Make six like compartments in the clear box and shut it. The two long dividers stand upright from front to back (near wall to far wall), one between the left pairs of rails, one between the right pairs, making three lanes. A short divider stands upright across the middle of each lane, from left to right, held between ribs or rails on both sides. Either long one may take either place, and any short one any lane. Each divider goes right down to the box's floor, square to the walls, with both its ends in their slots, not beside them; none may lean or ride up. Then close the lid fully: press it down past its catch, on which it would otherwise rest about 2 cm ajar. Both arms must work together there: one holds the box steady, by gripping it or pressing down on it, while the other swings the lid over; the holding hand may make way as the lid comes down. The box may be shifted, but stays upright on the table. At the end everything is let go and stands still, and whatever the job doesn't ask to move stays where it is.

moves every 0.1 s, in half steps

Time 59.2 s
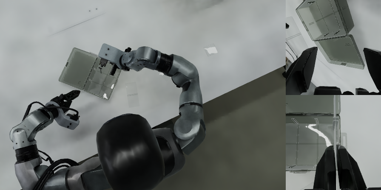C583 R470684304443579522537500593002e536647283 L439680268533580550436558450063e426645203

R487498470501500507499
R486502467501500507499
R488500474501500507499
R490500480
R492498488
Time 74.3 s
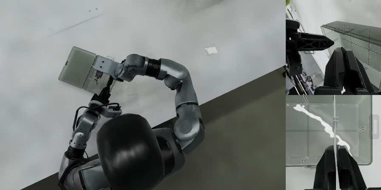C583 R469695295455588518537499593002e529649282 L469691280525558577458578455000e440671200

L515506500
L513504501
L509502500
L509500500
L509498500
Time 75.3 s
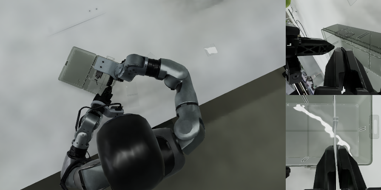C583 R469695295455588518537499593002e529649282 L470692280526558578458579455000e442672200

hold
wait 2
L498508499
L498514499
L498516499
L498518499
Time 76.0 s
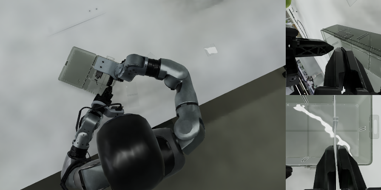C583 R469695295455588518537500593002e529649282 L471693280526557578458579456000e442673200

L498518499
L498520499
L499520497
L499516497
L499514497
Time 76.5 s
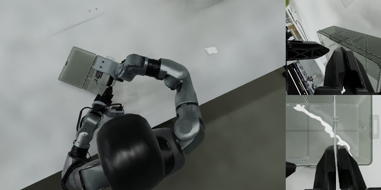C583 R469695295455588518537500593002e529649282 L470695281526557578458579456000e442673200

L498514499
L499512497
L499508497
L499508497
L499508497
L499508497
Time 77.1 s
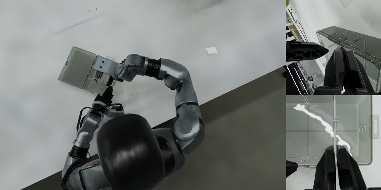C583 R469695295455588518537500593002e529649282 L470696281526556578458580457000e443673200

L499506497
L499506497
L499506497
L499504497
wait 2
L501504498
L500504500
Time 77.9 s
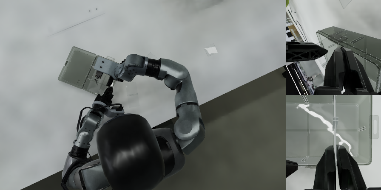C583 R469695295455588518536500593002e529648282 L470697281526557578458580456000e443673200

R500498500499502497499
R499494502498502495499
R497492501494502493499
R497492501494500493499
R499492502
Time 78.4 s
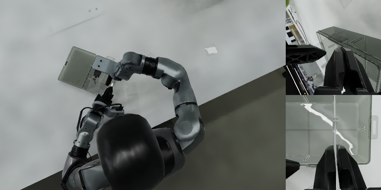C583 R468694295459590516537500593002e527647283 L470697281526556578458580457000e443673200

R501492503500502500499 L501504498
R502490501502502505499
R500488500503500508499
R500494500502500510499
R500498500503500512499
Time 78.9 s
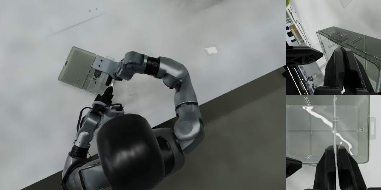C583 R468693295455588517536501593002e528647283 L470697281526556579458580457000e443673200

R502502501506500516499
R502502501508500517499
R500504500506500511499
R499504502504500506499
R501506503
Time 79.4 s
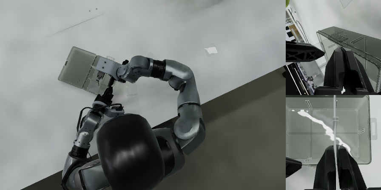C583 R469693295448583519536501593002e533650282 L470697281526556579458580457000e443673200

R501510503
R504508502
R503506503
R504506502
R504506502
R504504502
R504504502
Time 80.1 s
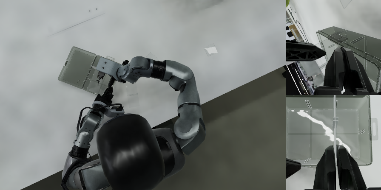C583 R468694295448583519536501593002e533650282 L470697281526556579458580457000e443673200

R504504502
hold
hold
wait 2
L498496499
L498488499
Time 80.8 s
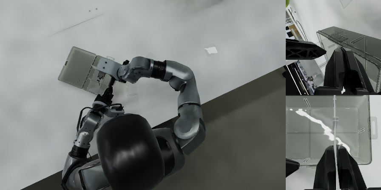C583 R469694295448583520537501593002e533651282 L470697281526557578458580457000e442673199

R499500502 L488474488
L474460479
L464456477506500496500
R500500504 L465458484511502496500
L468464488511502496500
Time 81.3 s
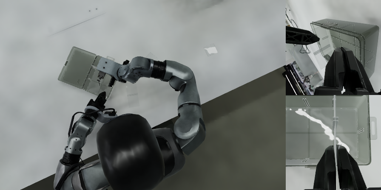C583 R469695295448583520537501593002e533651282 L463694274525561576457577453000e438667194

L473466492511502496500
R499498502 L480470495509500495500
R499496502 L488474501510500498500
R499498502 L489478504508500497540
L490480502508502497540
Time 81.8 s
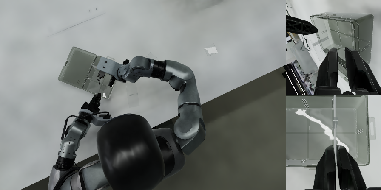C583 R469694295448583520537501593002e533650282 L459692272525559576458578454021e436663191

L488482501507502499540
L486484502507500499533
L486484502507500499520
L486484502507500499508
L489484504507500499500
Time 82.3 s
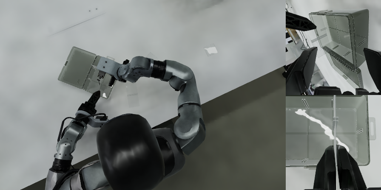C583 R469694295448583520537501593002e533650282 L457692271526559576457578454064e435660190

R500502500 L495484506507498499500
R500504500 L497484507505498498500
L498484508505500498500
L498484508505500498500
L498484508507500499500
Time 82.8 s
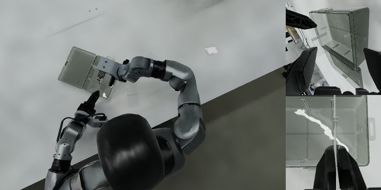C583 R469695296448583520537500593002e533650282 L456691271526559577458578454064e435660190

L499488506
L500492504
L501496503
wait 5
R499500497
hold
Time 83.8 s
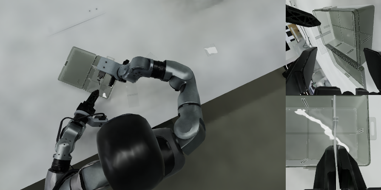C583 R469695295448583520537501593002e533651282 L456690272526557578458580456064e435660190

R499502497
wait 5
R500502500
R501504498
R500504500
R500504500
R500506500
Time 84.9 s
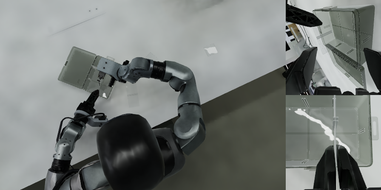C583 R469696295448583520537501593002e533651282 L456690272526557578458580456064e435660190

R500506500
R500506500
R500504500
R502508501
R502510501
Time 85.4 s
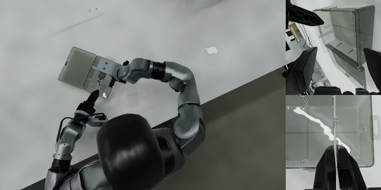C583 R469697295448583520537501593002e533652282 L456690272526557578458580456064e435660190

R500510500
R499510502
R499510502
R502512501
R502510501
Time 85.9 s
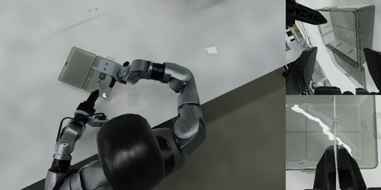C583 R469699295448583520537501593002e533653281 L456690272526557578458580456064e435660190

R501510503
R499508502
R501506503
R502504501
hold
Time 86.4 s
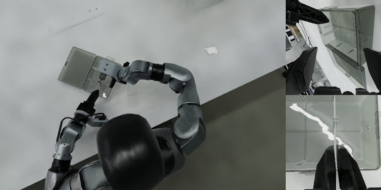C583 R469700295448583520537501593002e533653281 L456690272526557578458580456064e435660190

hold
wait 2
R502502501501500498515
R502502501501500498515
R502500501501500498511
R500500500
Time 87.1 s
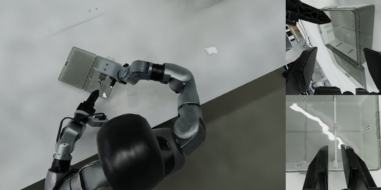C583 R469701295448583520537501593016e533653281 L456690272526557578458580456064e435660190

hold
hold
hold
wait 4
L501498498497504503500
L501498498493506506500
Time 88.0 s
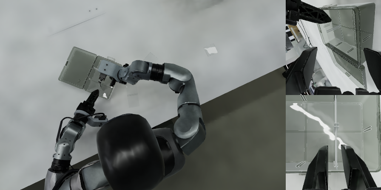C583 R469701295449584519536501593016e533653281 L456690272526557578457579456064e435659190

L506500496485514513500
L510500493480520515500
R499492502 L513500491474524519500
R499486502 L512504488471524520500
R504464502 L510506487469524519500
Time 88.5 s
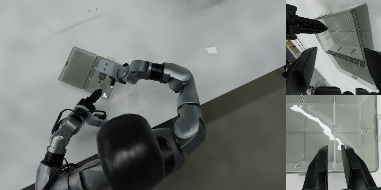C583 R469699295449584520536499593016e533652281 L458688272528571565439565455064e430655198

R504444500498500504500 L509506484468524521500
R519430507497502507500 L518498489468524521500
R533428511495502511500 L525488494469522519500
R527448508496500509500 L520492494477514511500
R530452507494500513500 L524500496477512511500
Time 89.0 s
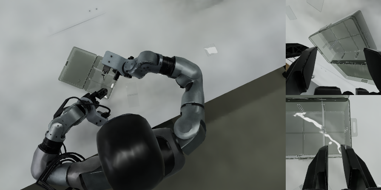C583 R474686298446581521538502592016e540647283 L462685271525585546423547457064e428654211

R540454514493500515500 L532502502478514514500
R548452520493502515500 L535496510481514513500
R546452515492500516500 L532512506478514514500
R549450518492502518500 L534522507477514516500
R548452520492502516500 L535524510479514517500e516484567
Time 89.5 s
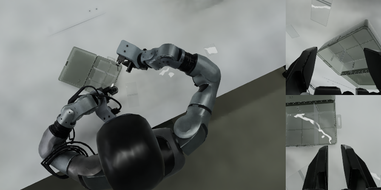C583 R485676303438576518539510591016e552641281 L472686274522592532413533463064e431656225

R547448522494502517500 L534526511478514519500e519476568
R552448526494504517500e548482478 L536530512476514520500
R545456523495504515500e538488480 L535530510478512514500
R533464520497504512500 L534530513478512519500
R528472520500504509500 L536528517477514520500e547472566
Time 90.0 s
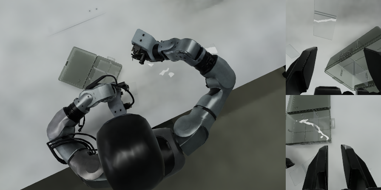C583 R494667307430570516539518590016e561637278 L481691276512598516406517471064e438653239

R522484515499504506500 L531520514482514516500e538464557
R513492510 L517524510484508515500
R507496508 L519524507487508509500
R507500508 L524518511490508508500
R507500508 L514512513491506509500e529470529
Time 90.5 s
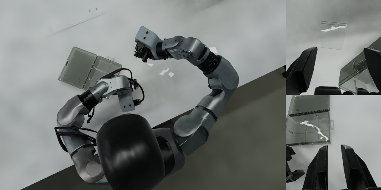C583 R495666308429568516538519590016e562636277 L488697278504600505402505479064e447650249

R508500506 L512508512494506508500e526464525
R506500505 L505506509496502505500
R505500504 L507510503495502502500
L507504508
L509502509498502504500e518478513
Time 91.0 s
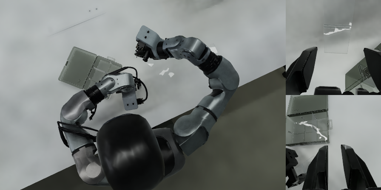C583 R496666308429568517540519590016e562636277 L490699278501600501402501482064e451646252

L507502510498502504500e519472516
L505504509497502503500
L504504506
L501496507
L500492509
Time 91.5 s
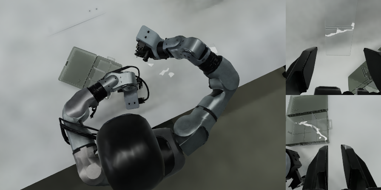C583 R496666309429568517540519590016e562636277 L491701279500600498401499484064e453644254

L501492507
L500492509
L501492507
L501494507
L503496503
